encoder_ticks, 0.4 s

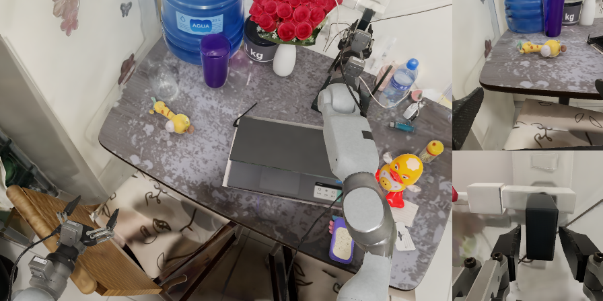R joints -152 -76 89 20 123 11 22, 972 -356 258, 94 -33 -7, -34 -94 -6, 40. L joints 11 24 60 -134 -77 -23 -8, 423 332 157, 93 -25 -27, -26 -97 -1, 100. Camera 78 7 1177, 45 1 -89, 6 -100 2
314,1186,3065,2281,3448,2174,2301,40,2175,2327,2727,522,1176,1781,1961,100

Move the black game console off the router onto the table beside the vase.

369,1270,3049,2486,3427,2228,2396,50,2175,2327,2727,522,1176,1781,1961,100
